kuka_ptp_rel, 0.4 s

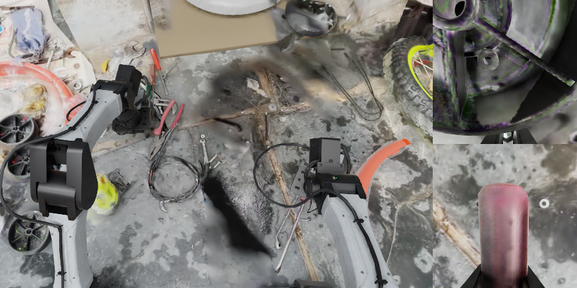R joints -4 76 48 -45 7 21, 271 -290 91, 29 -15 -94, -44 -90 0, 25. L joints -8 135 107 -55 -1 -10, 476 184 14, 12 1 -99, 3 -100 0, 11. Camera 51 -50 859, 40 0 -91, -1 -100 0

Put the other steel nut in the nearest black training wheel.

R: PTP_REL {A1 -9.26, A2 2.45, A3 -5.58, A4 9.11, A5 -0.96, A6 -2.80}
R: GRIP(0.0)
L: PTP_REL {A1 0.04, A2 -0.06, A3 -0.12, A4 0.18, A5 0.14, A6 0.01}
L: GRIP(0.0)
